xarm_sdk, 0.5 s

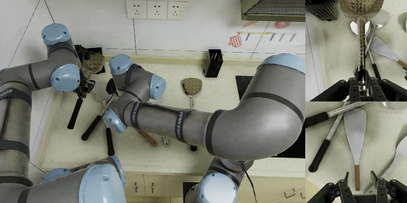R 323 37 99, -8 -10 -99, 75 -66 0, 54. L 352 239 212, 0 0 -100, -8 -100 0, 18. Camera -157 -55 994, 53 2 -85, 4 -100 0
right.set_servo_cartesian([322.8, 37.5, 98.8, 179.8, 7.3, 48.6])
right.set_gripper_position(527)
left.set_servo_cartesian([351.6, 239.0, 212.1, -179.8, -0.2, -4.7])
left.set_gripper_position(174)

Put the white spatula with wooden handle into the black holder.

right.set_servo_cartesian([319.4, 39.9, 82.0, 180.0, 7.8, 49.2])
right.set_gripper_position(530)
left.set_servo_cartesian([351.7, 239.0, 211.9, -179.7, -0.2, -4.7])
left.set_gripper_position(2)
